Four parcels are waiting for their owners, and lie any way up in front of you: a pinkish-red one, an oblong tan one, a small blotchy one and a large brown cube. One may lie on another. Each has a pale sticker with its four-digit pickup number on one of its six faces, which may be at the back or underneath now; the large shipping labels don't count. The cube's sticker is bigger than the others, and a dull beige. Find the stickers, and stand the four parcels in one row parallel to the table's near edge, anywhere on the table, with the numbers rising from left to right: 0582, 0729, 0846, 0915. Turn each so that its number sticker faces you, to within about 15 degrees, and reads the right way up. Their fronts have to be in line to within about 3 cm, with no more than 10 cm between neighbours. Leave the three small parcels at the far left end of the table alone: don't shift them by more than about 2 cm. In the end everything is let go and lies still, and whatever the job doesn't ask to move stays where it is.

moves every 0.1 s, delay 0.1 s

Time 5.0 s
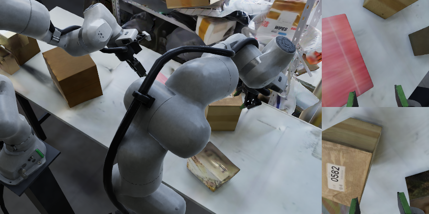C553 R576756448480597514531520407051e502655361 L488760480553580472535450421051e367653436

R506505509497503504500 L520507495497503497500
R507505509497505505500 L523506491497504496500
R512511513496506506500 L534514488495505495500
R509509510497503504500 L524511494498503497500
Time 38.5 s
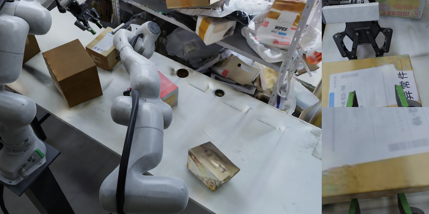C553 R447809567448579532554501584051e482744427 L423775578567559456447497415051e372692497

L501499501
R498502500 L502498501
R498501500 L502498501
L502498501
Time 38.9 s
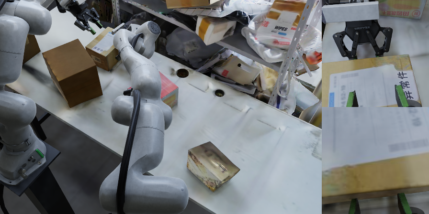C553 R447809567448579532554501584051e482744427 L423775578567559456447497415051e372692497

L502498501
L502498501
hold
hold
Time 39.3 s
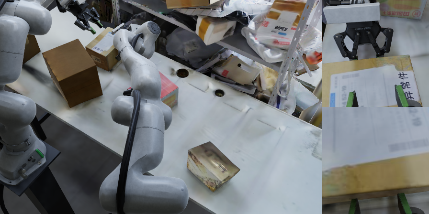C553 R447809567448579532554501584051e482744427 L424775578567559456447497415051e372692497

hold
hold
R507497495 L500497500
R515494490 L500494500
R516485490e525432501 L500485500
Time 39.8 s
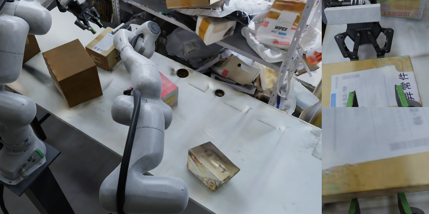C553 R448808567448580531553501585051e483741427 L424774578567559456447497415051e372691497

R511479491e519442498 L499479499
R502480495 L499478500
R500484500 L499482500
R505491495498505501500 L502493497497498503500
